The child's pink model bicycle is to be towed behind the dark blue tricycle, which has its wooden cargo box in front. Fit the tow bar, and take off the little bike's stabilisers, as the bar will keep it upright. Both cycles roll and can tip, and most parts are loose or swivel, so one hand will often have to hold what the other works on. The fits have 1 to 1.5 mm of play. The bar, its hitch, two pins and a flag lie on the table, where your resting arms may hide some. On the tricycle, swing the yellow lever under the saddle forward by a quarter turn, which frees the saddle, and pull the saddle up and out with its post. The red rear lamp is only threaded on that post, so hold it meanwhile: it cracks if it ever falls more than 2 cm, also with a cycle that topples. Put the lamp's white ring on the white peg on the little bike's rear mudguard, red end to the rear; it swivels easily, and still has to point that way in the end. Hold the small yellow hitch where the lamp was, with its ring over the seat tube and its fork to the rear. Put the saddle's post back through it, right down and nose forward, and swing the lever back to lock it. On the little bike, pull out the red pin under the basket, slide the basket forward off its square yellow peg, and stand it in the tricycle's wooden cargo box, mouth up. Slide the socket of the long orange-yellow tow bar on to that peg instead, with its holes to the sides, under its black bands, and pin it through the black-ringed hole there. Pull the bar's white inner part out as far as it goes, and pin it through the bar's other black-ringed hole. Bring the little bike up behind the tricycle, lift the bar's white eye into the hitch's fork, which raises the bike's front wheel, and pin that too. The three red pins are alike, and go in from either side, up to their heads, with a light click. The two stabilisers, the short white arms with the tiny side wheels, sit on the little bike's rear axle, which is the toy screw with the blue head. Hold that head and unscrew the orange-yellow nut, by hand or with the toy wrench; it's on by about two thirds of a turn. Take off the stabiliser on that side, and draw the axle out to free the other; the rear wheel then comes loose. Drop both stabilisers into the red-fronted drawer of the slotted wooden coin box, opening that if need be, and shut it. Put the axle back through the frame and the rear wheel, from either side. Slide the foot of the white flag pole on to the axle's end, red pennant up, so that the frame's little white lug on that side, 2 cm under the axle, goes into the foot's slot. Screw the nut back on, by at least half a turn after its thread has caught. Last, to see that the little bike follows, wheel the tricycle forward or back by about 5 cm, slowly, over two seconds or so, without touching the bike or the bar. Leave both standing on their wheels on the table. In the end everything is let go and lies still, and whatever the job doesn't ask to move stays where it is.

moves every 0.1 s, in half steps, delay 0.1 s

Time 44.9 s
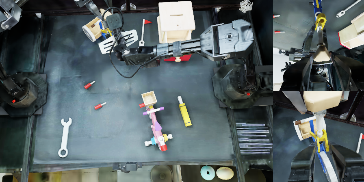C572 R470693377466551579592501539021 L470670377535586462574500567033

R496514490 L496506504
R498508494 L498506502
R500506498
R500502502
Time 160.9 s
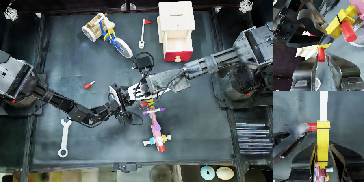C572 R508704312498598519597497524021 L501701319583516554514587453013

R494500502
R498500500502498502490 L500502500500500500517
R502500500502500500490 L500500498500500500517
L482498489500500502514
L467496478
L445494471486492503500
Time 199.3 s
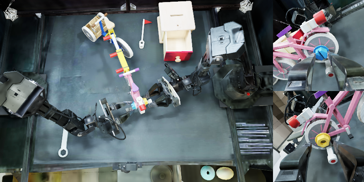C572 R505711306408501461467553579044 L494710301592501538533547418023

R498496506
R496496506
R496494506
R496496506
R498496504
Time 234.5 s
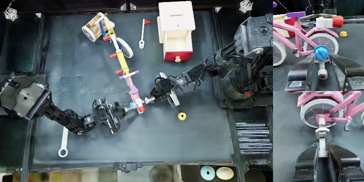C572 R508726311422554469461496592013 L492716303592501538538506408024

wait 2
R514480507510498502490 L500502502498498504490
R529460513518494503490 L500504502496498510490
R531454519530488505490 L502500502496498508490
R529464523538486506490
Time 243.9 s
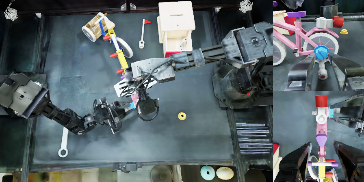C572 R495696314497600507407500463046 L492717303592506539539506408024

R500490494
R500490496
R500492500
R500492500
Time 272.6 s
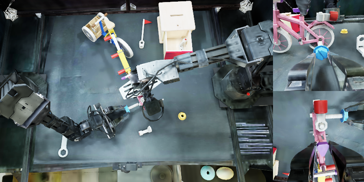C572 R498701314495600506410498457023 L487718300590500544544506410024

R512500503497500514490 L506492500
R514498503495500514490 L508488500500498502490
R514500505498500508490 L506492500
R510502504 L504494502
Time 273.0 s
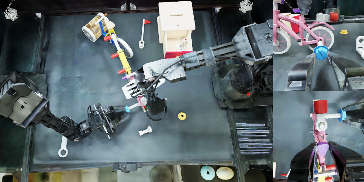C572 R499701314487599504410490457023 L487718300590501544544506410024

R510504504 L504498502
R508504504 L504498500
R508504504 L504496500
R506504502 L504496500
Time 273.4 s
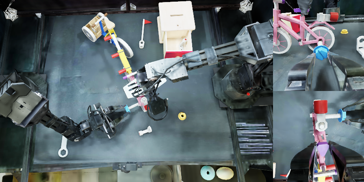C572 R499701314486599504410489457023 L487718300590501544544506410024

R504502502 L504498500
R504502502 L504496500
hold
hold
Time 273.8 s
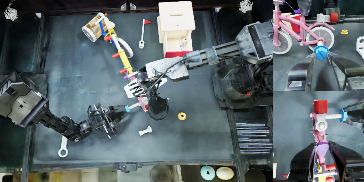C572 R500701314487599504410490457023 L487717300590501544544507411024

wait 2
L504500502
L508498502
L510500504
L512500503
L512500507
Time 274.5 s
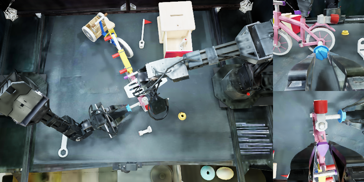C572 R500701314487599504410490457023 L489717301589501545545506411024

L514500507
L512502507
L514502509
L516502509
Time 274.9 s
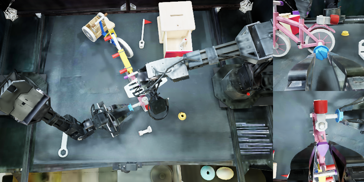C572 R500701315487599504410490457023 L491717301590501544544506411024

L514502509
L516504507
L516502509
L516502511
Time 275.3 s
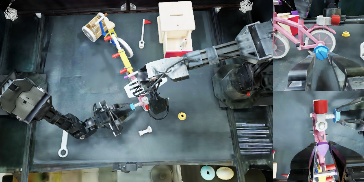C572 R500701315487599504410490457023 L493717302590502545544506411024

L516504509
L518504509
L516504509
L516504509
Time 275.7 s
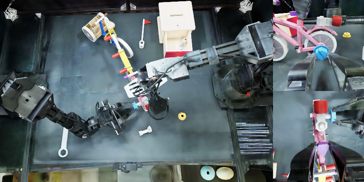C572 R500701315487599504410490457023 L495717303589502545544506411024

L516504509
L516504507
L516504507
L518504509
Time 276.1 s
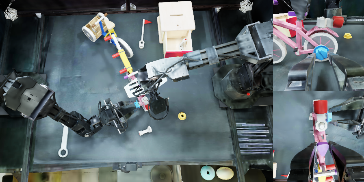C572 R500701315487599504410489457023 L497717304589502545544506411024

L516502509
L512504505
L506504502
L504504504
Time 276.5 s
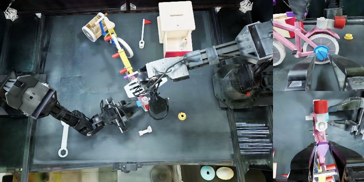C572 R500701315487599504410489457023 L499717305590502545544506411024

L504504502
L504504502
L502502502
hold
hold
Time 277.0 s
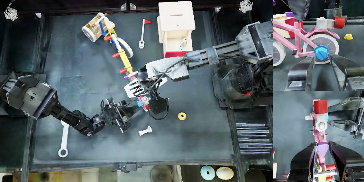C572 R500701315487599504410490457023 L500717305590501544544506411024

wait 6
R500500500
R502502502
hold
hold
R502500500500500500524
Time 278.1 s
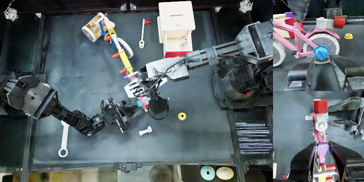C572 R500701315487599504410490457023 L500717305590501544544506410024

R502498500500500500524
R504498500500500500520
R506498502 L498500496
R506500500 L498500496
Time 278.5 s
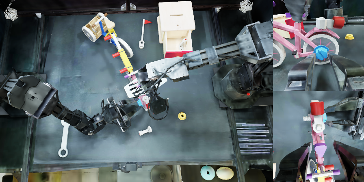C572 R500701315486599504410489457045 L500717306589501545545506411024

R504498502 L498502496
L498502496
R504478500 L498502494
R506460498 L498502496
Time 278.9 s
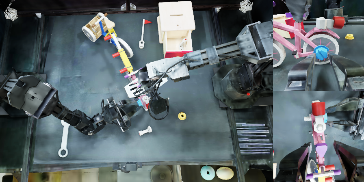C572 R500701315486599504410489457045 L500717306589501545545506411024

R506444496502510498500
R500434490502522500500
R501446478504534500500
R502462464506540498500
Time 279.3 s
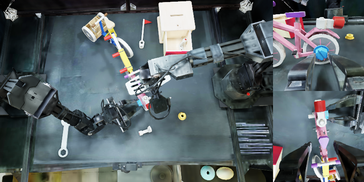C572 R503694315490599506406492466045 L500717306589501545545506411024

R500484454506542498500
R498504450506542496500
R496518452506544494500
R496522454508544494500
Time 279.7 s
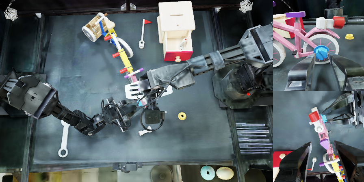C572 R504691308494599512400495492045 L500717306589501545545506411024

R494524456508542494500
R494524454506542496500
R494526454506542496500
R494528456506544496500
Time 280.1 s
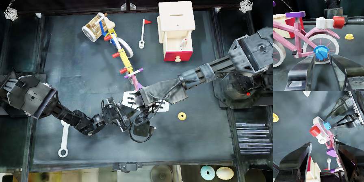C572 R505695300502599517402499520045 L500717306589501545545506411024

R494528452506544496500
R496528454506544494500
R496528452506544496500
R496528454506544494500
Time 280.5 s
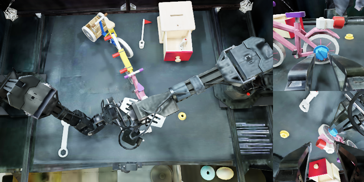C572 R505700293511598519412501547045 L500717306589501545545506411024

R496528454506544496500
R498530456504544496500
R502532456504542496500
R502534458504542496500
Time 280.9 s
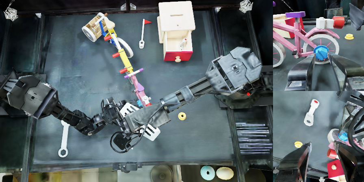C572 R506706286520596519429501571045 L500717306589501545545506411024

R499520470504526498500
R501522476502524498500
R499522480502526498500
R499524482502528498500
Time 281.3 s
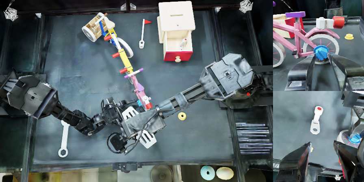C572 R507710282526595517444501583045 L500717306589501545545506411024

R497516486502518500500
R498512490502514500500
R496512492502514502500
R498514494502516500500
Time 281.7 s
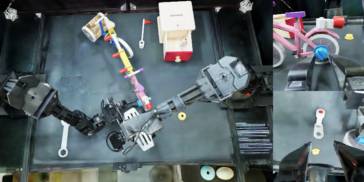C572 R508714280530594515455500589045 L500717306589501545545506411024

R500518494502516500500
R500518496502516498500
R500516496500514498500
R500512500500508498500
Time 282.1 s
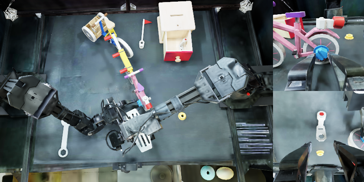C572 R509716279531594513463499593045 L500717306589501545545506411024

R498508502
R498506506
R496506506
R498506506
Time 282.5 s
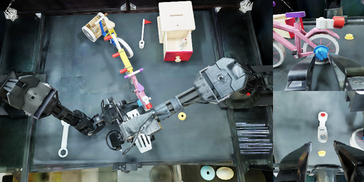C572 R509716279532594513465499594045 L500717306589501545545506411024

R498504506
R498502504
hold
hold
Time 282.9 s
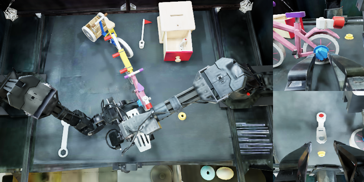C572 R509717279532594513466499594045 L500717306589501545545506411024

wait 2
R504510500
R506516500
R508518500
R506510500
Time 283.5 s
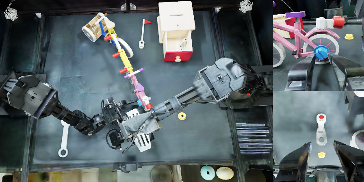C572 R509719279532594512466499594045 L500717306589501545544506411024

R506510500
R506512500
R508514502
R508514500
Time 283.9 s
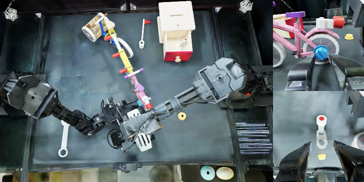C572 R510721280532594512466499594045 L500717306589501545544506411024

R506510500
R506506500
R504502500
R504500498
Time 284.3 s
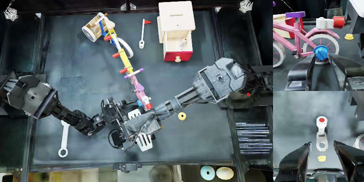C572 R510723280532594512466499594045 L500717306589501545544506411024

hold
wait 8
R498498500500498502460
R498498500500500502460
R500498498500500500469
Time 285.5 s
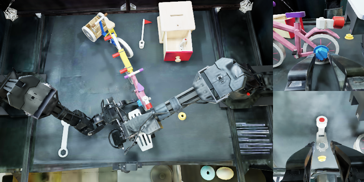C572 R511723280533594513466499594028 L500717306589501545544506411024

R500498498500498500478
R500498498500500500478
R500498498500498502478
R500468498
R502438500
R502428500
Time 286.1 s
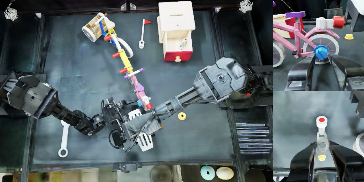C572 R511721280533594513465499594023 L500717306589501545544506411024

R508422506500492500490
R517422515500488500490
R525418519502484500490
R517442517502488500490
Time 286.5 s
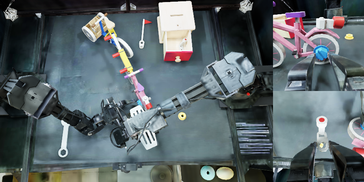C572 R514708282533593515461499592023 L500717306589501545544506411024

R525456529502486498490
R534460546504484494490
R537452556504484494490
R526466545504490496490
